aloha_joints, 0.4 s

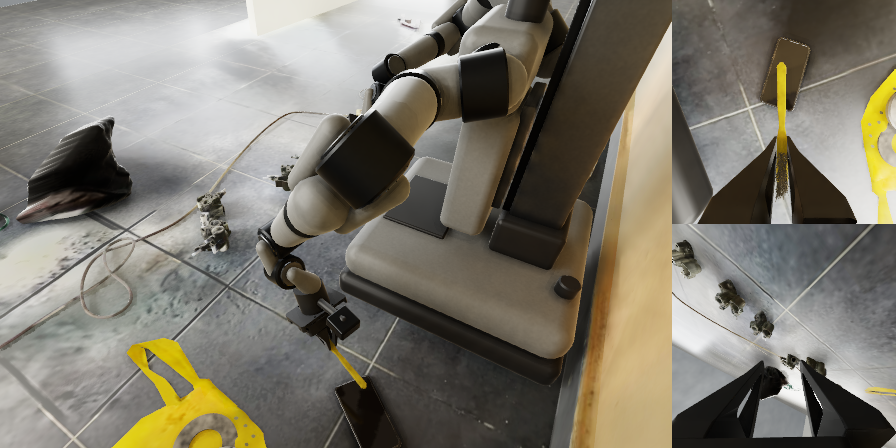R joints -43 51 -73 -133 -98 -49 -66, 346 -57 227, 54 -1 -84, -55 75 -37, 44. L joints 16 105 -19 -127 -101 -64 -7, 115 410 118, -40 12 -91, 33 94 -2, 11. Camera -100 738 782, 38 -64 -67, -86 -51 -1
[0.273, 1.841, -0.334, -2.212, -1.756, -1.119, -0.127, 0.13, -0.758, 0.883, -1.280, -2.313, -1.713, -0.851, -1.157, 0.48]

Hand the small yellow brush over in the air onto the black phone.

[0.339, 1.900, -0.421, -2.222, -1.853, -0.974, -0.134, 0.00, -0.798, 0.878, -1.315, -2.294, -1.702, -0.821, -1.143, 0.50]
